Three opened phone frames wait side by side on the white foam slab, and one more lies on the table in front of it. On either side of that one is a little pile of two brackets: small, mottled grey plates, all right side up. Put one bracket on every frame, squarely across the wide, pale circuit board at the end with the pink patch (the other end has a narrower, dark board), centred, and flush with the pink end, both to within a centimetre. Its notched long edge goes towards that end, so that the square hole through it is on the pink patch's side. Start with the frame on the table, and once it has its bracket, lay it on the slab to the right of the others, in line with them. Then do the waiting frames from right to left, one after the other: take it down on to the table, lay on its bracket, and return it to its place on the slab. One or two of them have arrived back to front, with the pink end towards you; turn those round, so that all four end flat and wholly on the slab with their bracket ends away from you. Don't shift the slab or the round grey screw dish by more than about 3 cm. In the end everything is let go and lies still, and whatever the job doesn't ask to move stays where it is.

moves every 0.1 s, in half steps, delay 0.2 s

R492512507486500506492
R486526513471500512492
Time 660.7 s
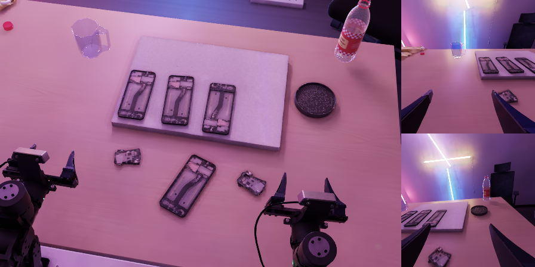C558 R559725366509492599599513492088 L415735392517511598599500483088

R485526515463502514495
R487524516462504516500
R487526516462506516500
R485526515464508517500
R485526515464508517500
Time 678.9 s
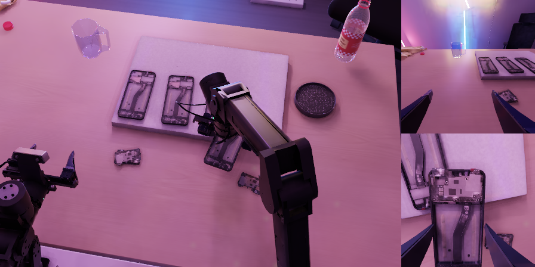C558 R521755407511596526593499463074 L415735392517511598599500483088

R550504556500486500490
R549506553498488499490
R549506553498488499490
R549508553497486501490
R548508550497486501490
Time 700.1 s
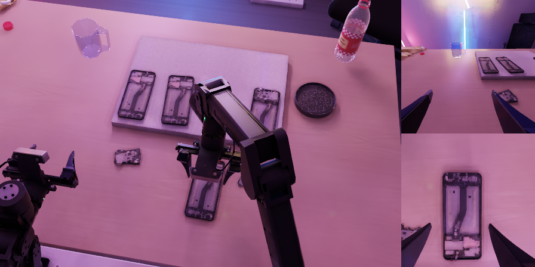C558 R506761382491591459402500522084 L415735392517511598599500483088

R573502516534518491500
R569502519534518491500
R558502519531516492500
R544504514526512493500
R526502511515508497500
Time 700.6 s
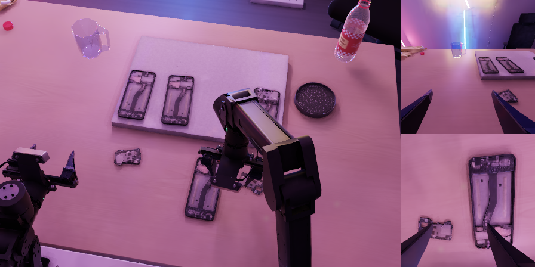C558 R521761383494597478405502531080 L415735392517511598599500483088

R521500511513508498500
R522500509514508499500
R523498508514508499500
R519498510513508498500
R518498509510506498500
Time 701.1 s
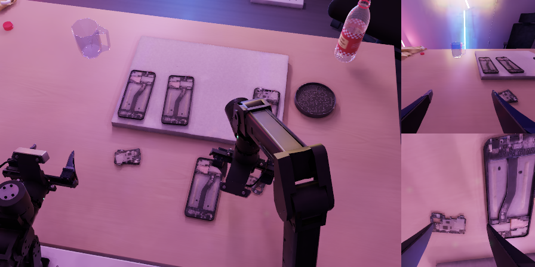C558 R527762383497599489407501536080 L415735392517511598599500483088

R516498508510506498500
R514498507512506499500
R516498508512506499500
R511498508509504500500
R505498507
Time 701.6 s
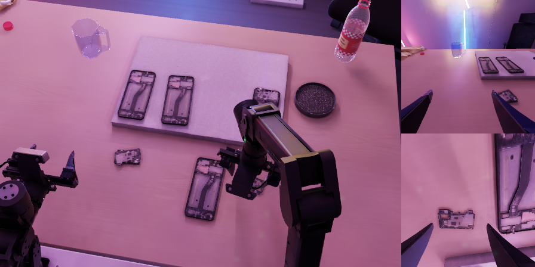C558 R532762384498600495408500540080 L415735392517511598599500483088

R501498507
R500498504
R500498504
R500498504
hold
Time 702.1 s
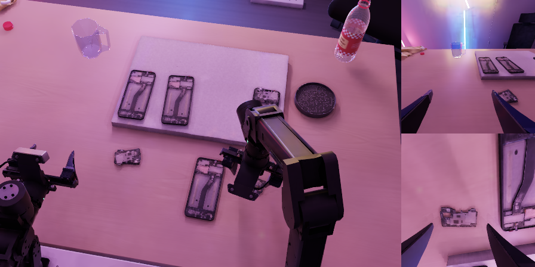C558 R533762384498600497409499541080 L415735392517511598599500483088

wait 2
R502514501
R504528502
R504534502
R503532504
R501526503
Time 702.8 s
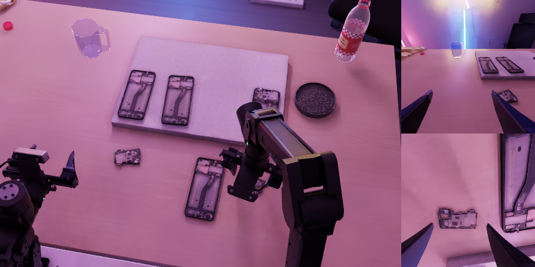C558 R533765385498600498409499541080 L415735392517511598599500483088

R502520501
R501514498498500499475
R501508498498500499475
R498508499497500501486
R498508499497500501490
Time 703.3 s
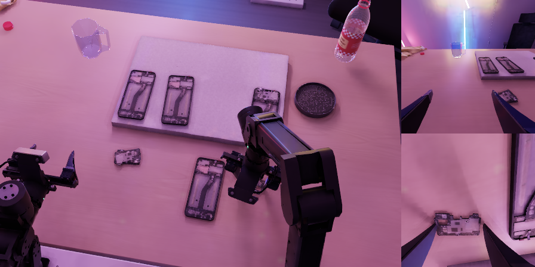C558 R534768385498600498409499542067 L415735392517511598599500483088

R496508498497500501490
R498508499497498501490
R498496499
R498484499
R499468497
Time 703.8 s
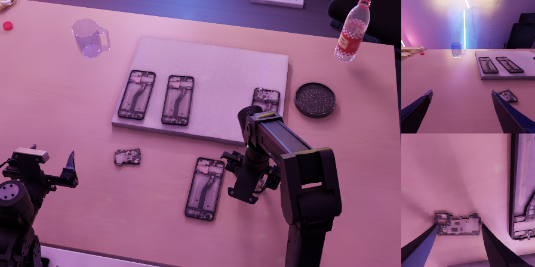C558 R534768386498600498409499542066 L415735392517511598599500483088

R499452497
R499464497
R500482496
R499494493
R499494497
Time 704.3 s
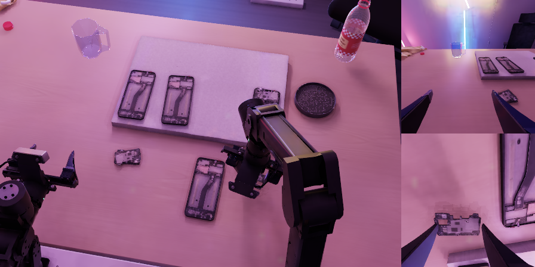C558 R534762386498600498409499542066 L415735392517511598599500483088

R499494497
R499494497
R498496499
hold
hold
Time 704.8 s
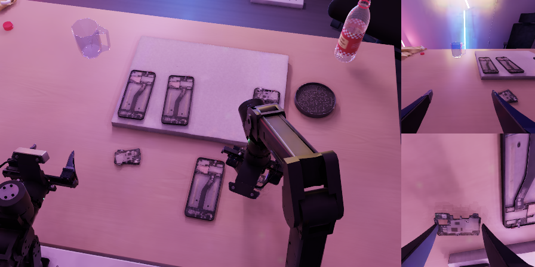C558 R534762386498600497409500542066 L415735392517511598599500483088

hold
R500498500500548500490
R500500500500594500490
R500500500500622500490
R498500499500630500490
R497500501500632500490
R497500501500634500490
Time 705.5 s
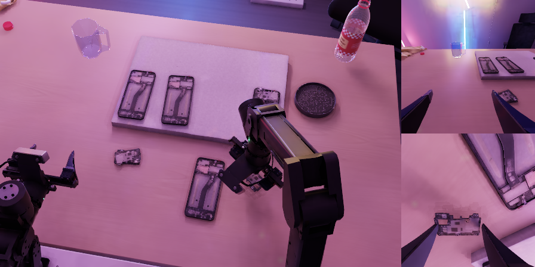C558 R536761385498600498453500588066 L415735392517511598599500483088

R498502499498634499490
R500502500498632499490
R500502500498632499490
R499504502498632499490
R499504502498634499490
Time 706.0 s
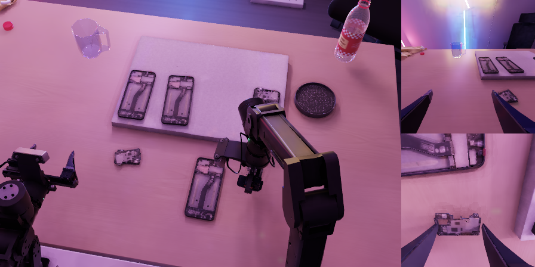C558 R537761383498600500541501591066 L415735392517511598599500483088

R500504500498634499490
R482504509500596500490
R464504517500556500490
R442504524500538500490
R434504526498536499490
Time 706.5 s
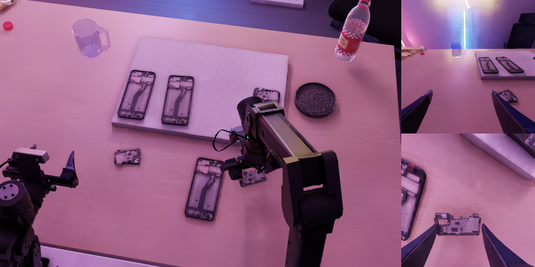C558 R534761382500600500597500526066 L415735392517511598599500483088

R454504519498528499490
R458504516498528499490
R455504517500528500490
R454504519500526500490
R472504510498518499490
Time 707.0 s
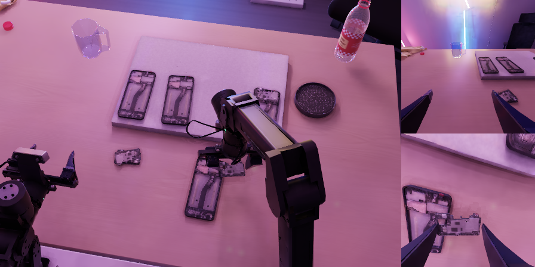C558 R521761387500600500600500504066 L415735392517511598599500483088

R479504509499516497490
R479504509499514497490
R477504510501514498490
R482506509501512498490
R486506509501510498490
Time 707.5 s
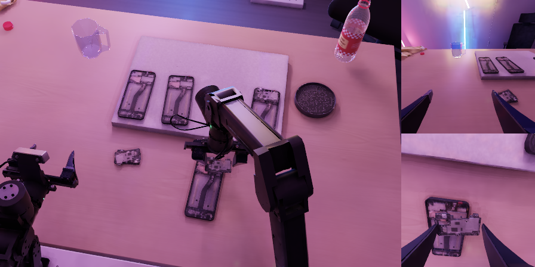C558 R513760390500600499600500492066 L415735392517511598599500483088

R486504509501510498490
R486504509499510497490
R486504509499510497490
R491506504499508497490
R496504503
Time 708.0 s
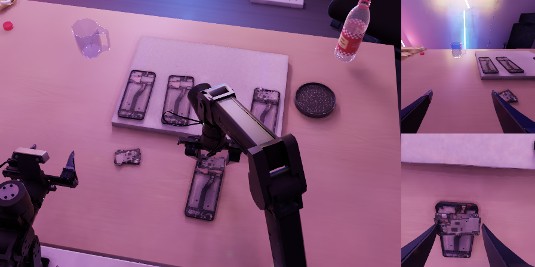C558 R509760391500600499599500485066 L415735392517511598599500483088

R499504502
R501506503
R501506503
R501506503
R501504503
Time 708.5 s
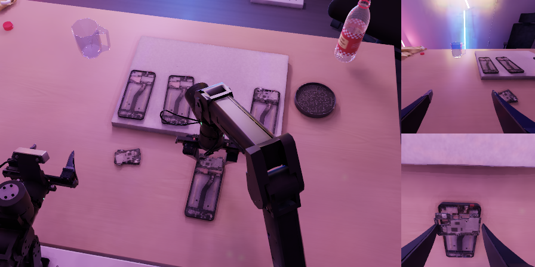C558 R508761391500600499598500483066 L415735392517511598599500483088

hold
hold
hold
hold
hold
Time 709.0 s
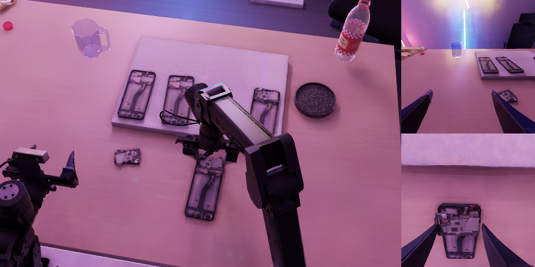C558 R508761392500600499598499482066 L415735392517511598599500483088

R500514500
R501528503
R501530503
R501522503
R501510503
R502504501
R502502501502500501523
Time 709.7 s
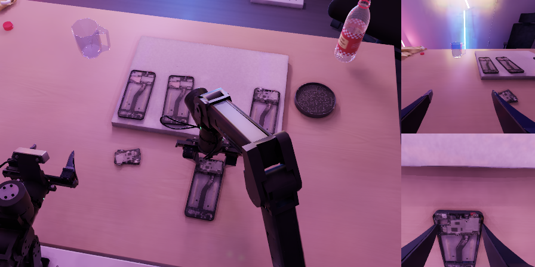C558 R508766392501600499598499482066 L415735392517511598599500483088

R502502501502500501523
R504500500501500498515
R513500498
R513484493505500496500
R511470488510500494500
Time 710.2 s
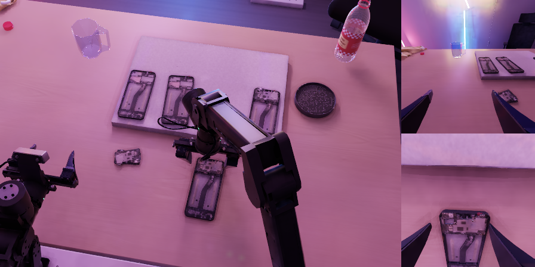C558 R506766392499600500599502483086 L415735392517511598599500483088

R492466473522500496500
R475472457534500500500
R471480456536500501500
R475484471533500502500
R479486480528502503500
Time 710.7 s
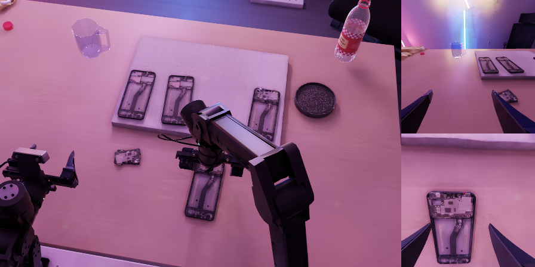C558 R509762384506599512598496482087 L415735392517511598599500483088

R480488492518500505500
R480488494516500504500
R482490491516500504500
R481490488514500503500
R481490492513500505500
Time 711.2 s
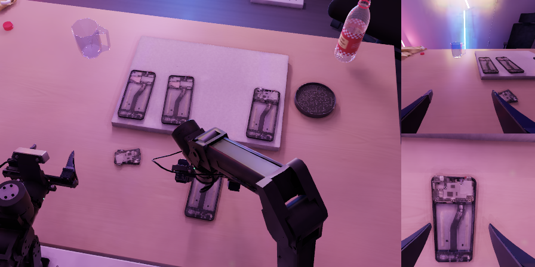C558 R508762378509596527598496482087 L415735392517511598599500483088

R484490492513500505500
R484490492513500505500
R481490492513500505500
R483490498509498505500
R486490501506498506500
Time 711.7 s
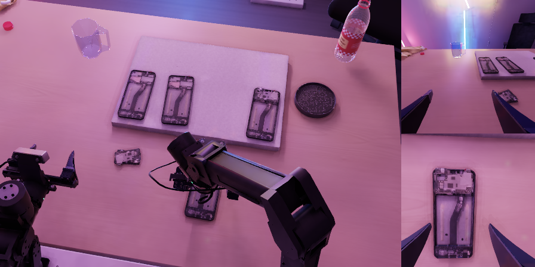C558 R507761374510593535598497481087 L415735392517511598599500483088

R486492504504498505500
R486492504504498505500
R486494504504498505500
R485494503503498506500
R489494503
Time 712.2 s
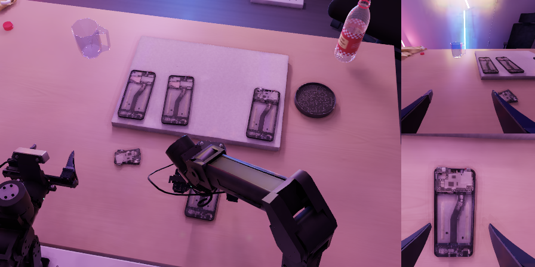C558 R507761374510593537598497481087 L415735392517511598599500483088

R493496501
R494498499
R496500500
hold
hold
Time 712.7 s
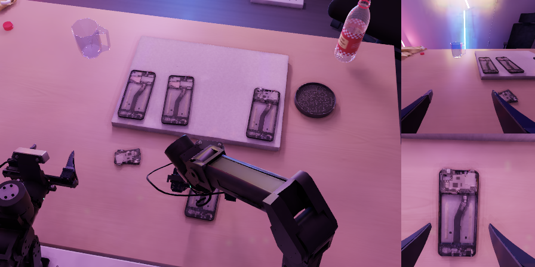C558 R506760374508592538598499482087 L415735392517511598599500483088

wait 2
R501518507
R500538513
R500546513
R501540512
R500528509
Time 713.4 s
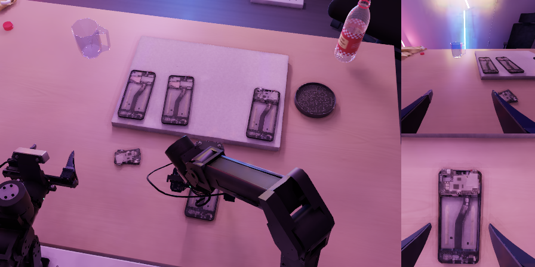C558 R505765376507592538598500481087 L415735392517511598599500483088

R501524507
R501514503499500497475
R500510500498500499475
R499510497497500501486
R500508496497498501489
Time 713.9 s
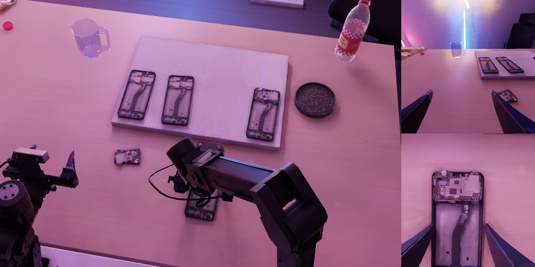C558 R506768378508592539598500481075 L415735392517511598599500483088

R499508497497500501489
R499508497497500501489
R500492496
R499474497
R500454496
R502436501
R501454503
R503478499
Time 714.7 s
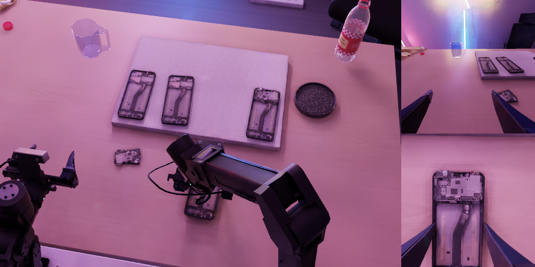C558 R505764378507593537598500481074 L415735392517511598599500483088

R504492497
R502492501
R501492503
R501492503
R503492504
R503494504
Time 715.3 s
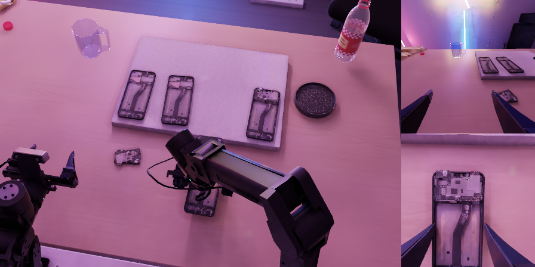C558 R505760377507593537598500482074 L415735392517511598599500483088

R503496504
hold
hold
hold
hold
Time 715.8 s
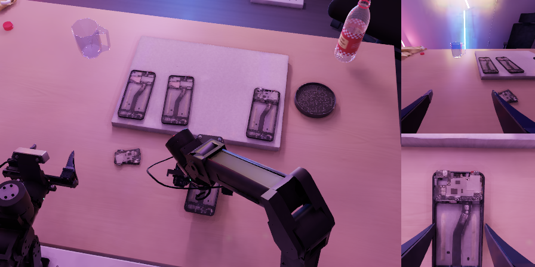C558 R505759378507592538598500481074 L415735392517511598599500483088

R502492517
R506484532
R510486555
R513492566
R506498548496494498490
R506502548496494498490
R506506557496494500490
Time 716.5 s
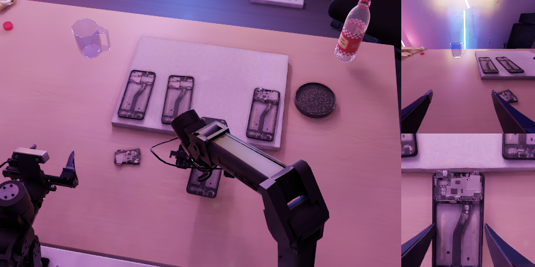C558 R507755389508592539598500479074 L415735392517511598599500483088

R507506567
R509506568
R509506568
R507508565497494501490
R508506565497494501490
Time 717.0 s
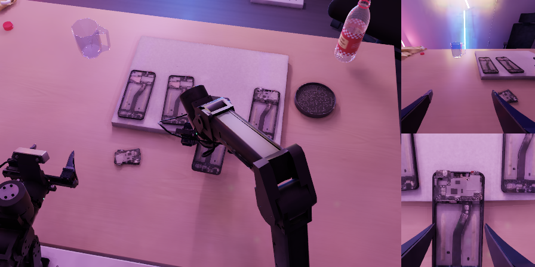C558 R510755405509592539598499480074 L415735392517511598599500483088

R507506569497494501490
R506506566
R508508565
R507508567496496503490
R509508561496496503490
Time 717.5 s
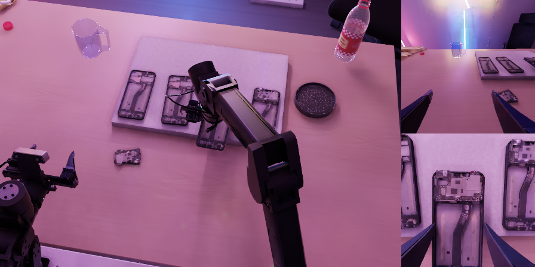C558 R513756423509591539598499481074 L415735392517511598599500483088

R506520548496496503490
R504534540495494502490
R500540525495496502490
R499538511
R494524506
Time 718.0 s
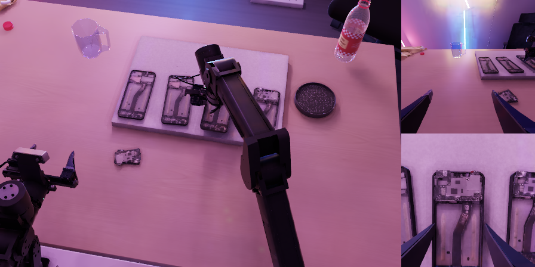C558 R515759437508592539598499481074 L415735392517511598599500483088

R494518508
R493514505
R494512503
R494512503501496503514
R494512503501496503514
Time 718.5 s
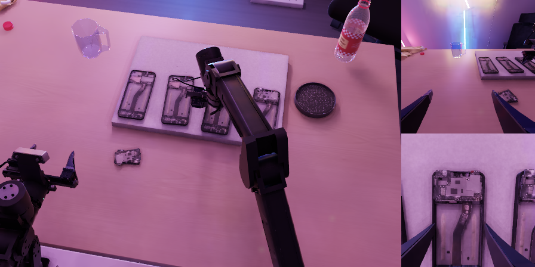C558 R515763437509592538598499481074 L415735392517511598599500483088

R494512503501496503510
R491510500
R492498494
R493486487
R492464477
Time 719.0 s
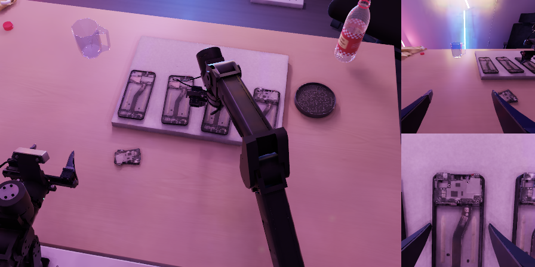C558 R516763438508592539598499482086 L415735392517511598599500483088

R492444469
R499450481
R505474491
R507492495
R506492497
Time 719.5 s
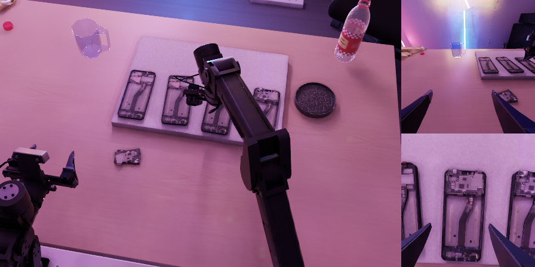C558 R513756435506592539599500484086 L415735392517511598599500483088

R505490498
R505490498
R504490500
R504492502
R502494501
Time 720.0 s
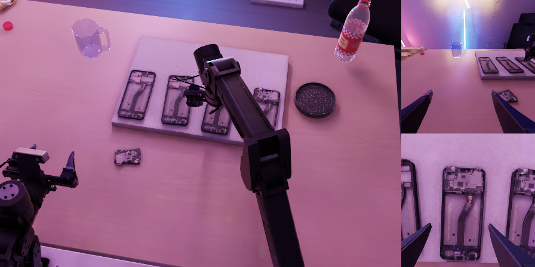C558 R514756434507592538599500484086 L415735392517511598599500483088

hold
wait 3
R512490486 L519504512493500501500
R525478475500498500500 L536508526486500501500
R536468467502494501500 L546494538484496501500
R538470461502492501500 L552470548487492500500
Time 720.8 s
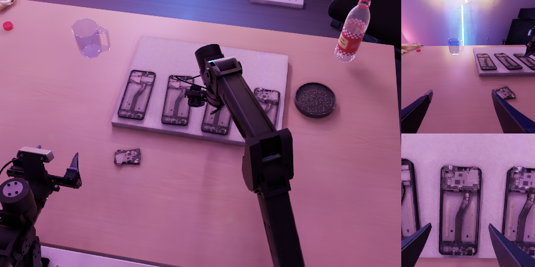C558 R515755432507592537599499483086 L419740392519518596598500480088

R534474461502492501500 L551464549490492497500
R533480459502492501500 L550472551488492496500
R532484452501492503500 L554480551485494499500
R532486452501492503500 L559482551483494498500
R535490451504490502500 L558488549480494499500
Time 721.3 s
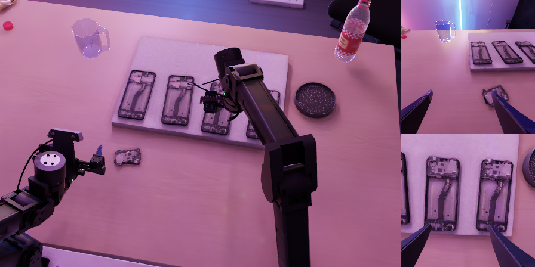C558 R526747421507592539599499486086 L431743401517537591598501482088

R536496449502490501500 L558492549478494500500
R532496449501490503500 L559494547478494500500
R532496449501490503500 L559496547477494501500
R535496446502490501500 L557498546477494501500
R534496448502492501500 L555496545478494502500
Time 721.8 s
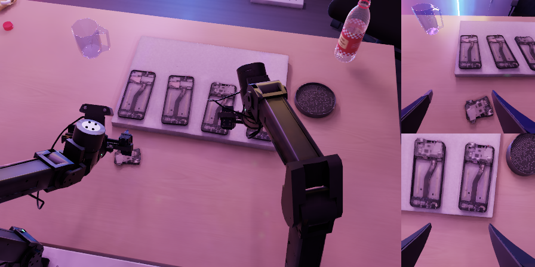C558 R536743408505592540600499490086 L446744411515555582599499483088

R532496447502492501500 L558498544477496501500
R532496447501490503500 L563498544476496503500
R532496447499490502500 L560498541476496503500
R534498448499490502500 L560498541474496502500
R534500443499490502500 L559498542474496502500
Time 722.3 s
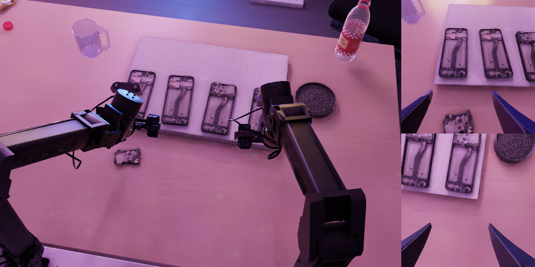C558 R546740393503591542600500495086 L462747422510572568599499486088

R533500443499490502500 L558498540474498502500
R516502465497492501500 L557500537474498502500
R499506488497492501500 L556500536475496505500
R495510497496494503500 L550500533478496504500
R494510499 L531496519483498502500
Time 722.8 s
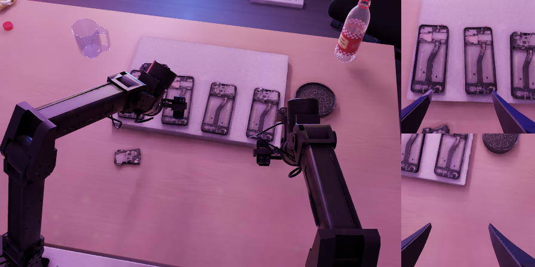C558 R553738384502590543600499497086 L475750432508584553599498488088

R494510499 L515500519487498502500
R494510499 L512500524492498503500
R496508500 L509504525495498502500
R497504501 L505500521496498500500
L504494518
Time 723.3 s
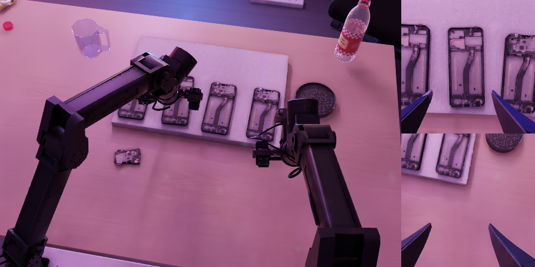C558 R553739383500591542600500500086 L483754437505590543599499489088

L505492516498498499500
L505492516
L503492515497498501500
L501490514
L499490511
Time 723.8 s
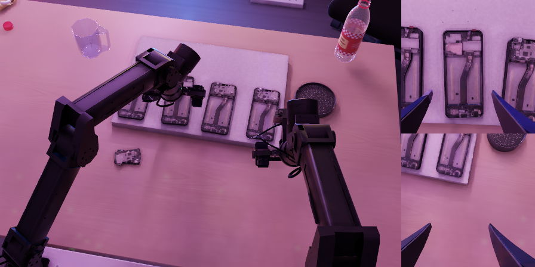C558 R552739383500591542600500500086 L485757441505592539599499489088

L499488506
L499484506
L500482504
L498484504
L498484504
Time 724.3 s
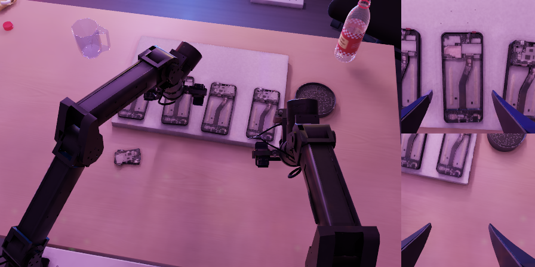C558 R552739383500591542600500500086 L485758442504592538599500490088

L498484504
L498484504
L498490504
L498492504
L499496502
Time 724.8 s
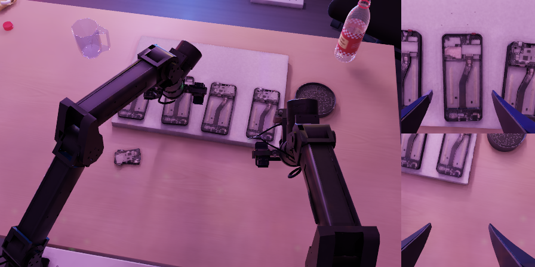C558 R552739383500591542600500500086 L485756442505592539599499490088

hold
hold
L500520509
L504540518
L506548523
L505546521502498501500
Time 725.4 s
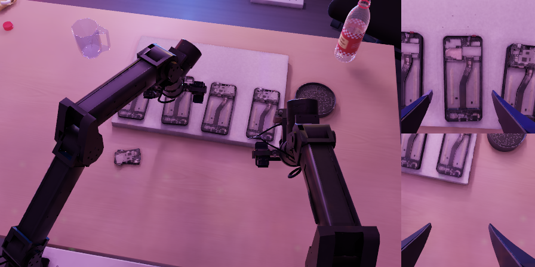C558 R552739383500591542600500500086 L485757443505592539600499490088

L507526517
L506518514
L504516509503500499474
L503514506503500499474
L504514502500502500485
